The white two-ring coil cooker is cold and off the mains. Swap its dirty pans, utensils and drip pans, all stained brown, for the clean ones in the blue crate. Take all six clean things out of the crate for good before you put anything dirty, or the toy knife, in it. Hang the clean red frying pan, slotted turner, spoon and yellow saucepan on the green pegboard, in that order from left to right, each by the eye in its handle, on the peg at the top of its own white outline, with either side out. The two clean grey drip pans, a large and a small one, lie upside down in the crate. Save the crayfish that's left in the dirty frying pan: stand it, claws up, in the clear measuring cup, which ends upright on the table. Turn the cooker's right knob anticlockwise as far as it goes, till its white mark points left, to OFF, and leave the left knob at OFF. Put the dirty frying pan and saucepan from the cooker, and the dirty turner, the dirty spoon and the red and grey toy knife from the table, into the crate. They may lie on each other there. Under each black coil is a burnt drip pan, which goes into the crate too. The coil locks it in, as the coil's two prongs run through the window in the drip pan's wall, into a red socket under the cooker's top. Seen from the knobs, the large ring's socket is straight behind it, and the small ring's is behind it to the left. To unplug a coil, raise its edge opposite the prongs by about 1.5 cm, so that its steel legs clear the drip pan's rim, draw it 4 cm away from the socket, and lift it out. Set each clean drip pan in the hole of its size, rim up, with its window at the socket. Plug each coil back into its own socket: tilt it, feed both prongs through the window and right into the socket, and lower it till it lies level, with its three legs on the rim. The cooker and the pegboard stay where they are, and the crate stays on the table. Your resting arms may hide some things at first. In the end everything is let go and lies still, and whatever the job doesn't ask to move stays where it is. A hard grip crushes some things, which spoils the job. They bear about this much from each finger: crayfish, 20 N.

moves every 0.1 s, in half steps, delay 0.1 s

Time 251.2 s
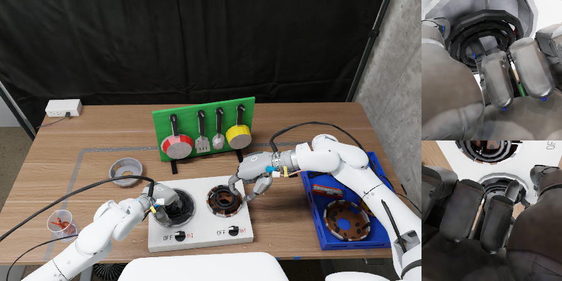C549 R524710377484597482576501435018e613665309 L468737375496600499516502599027e389678276

L501502497
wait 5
L500496500496500500490
L501492502490498499490
L500488504488498500490
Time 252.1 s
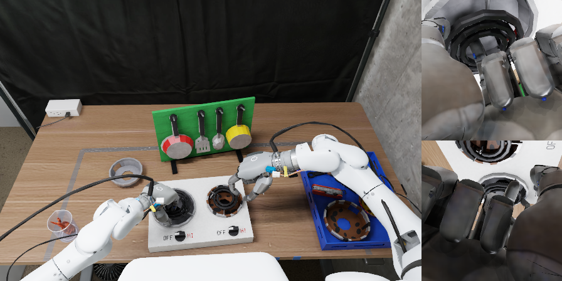C549 R524710377484597482576501435018e613665309 L469736374496600496516505599027e390678277

L500488507488500500490
L500488507490500499490
L500486507490500499490
L500490500493500500490
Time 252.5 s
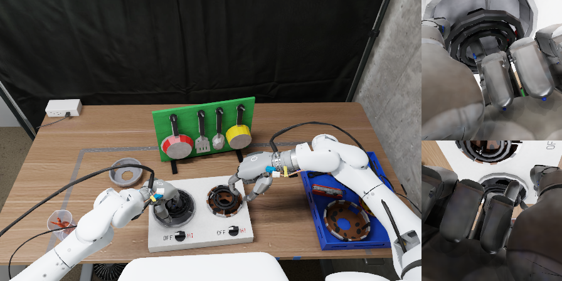C549 R524710377484597482576501435018e613665309 L469733375497599487516513598027e390678281

L500494496
L501496494
L501496490
L500496488
